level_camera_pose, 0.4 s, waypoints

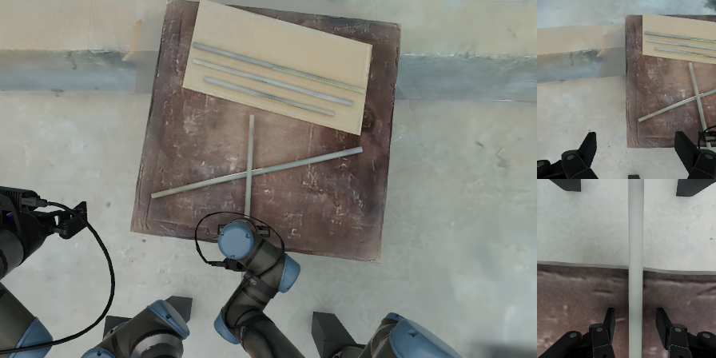R -76 1211 5, 0 100 7, -100 0 5, 49. L -406 808 53, 8 88 46, 99 -3 -13, 88. Camera 1231, -1 99 12, 100 1 0
R481803251500600507400500505049 L399702263508588546599497487088

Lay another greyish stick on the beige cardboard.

R481803251500600507400500505006
